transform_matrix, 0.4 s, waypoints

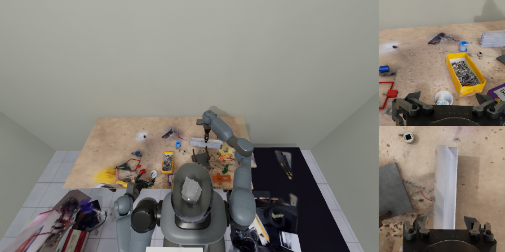R 640 -116 103, 0 0 -100, 99 -14 0, 72. L 300 327 137, 79 -22 -58, -27 -96 0, 103. Camera -122 -9 1254, 62 3 -78, 1 -100 -3
right matrix: 0.137 0.991 -0.002 0.640 0.991 -0.137 -0.001 -0.116 -0.001 -0.002 -1.000 0.103; gripper: 0.072
left matrix: 0.557 -0.266 0.787 0.300 -0.154 -0.964 -0.217 0.327 0.816 0.000 -0.578 0.137; gripper: 0.103

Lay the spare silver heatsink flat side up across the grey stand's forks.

right matrix: 0.137 0.991 -0.002 0.639 0.991 -0.137 -0.001 -0.120 -0.001 -0.002 -1.000 0.021
